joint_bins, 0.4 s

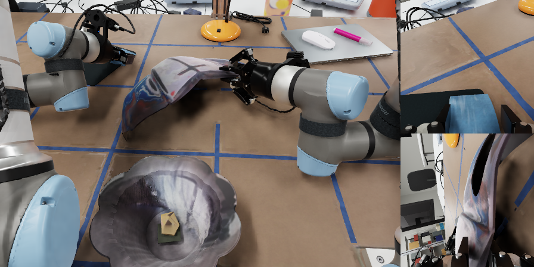R joints 99 -45 134 -245 -57 84, 507 -14 87, 67 66 -34, -33 -15 -93, 22. L joints -75 -136 -120 36 64 31, 694 305 19, 79 -24 -57, -39 -90 -17, 58. Camera -68 11 481, 68 5 -73, 6 -100 -1

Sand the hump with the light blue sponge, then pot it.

128 128 128 128 128 128 1 128 127 128 129 128 128 165
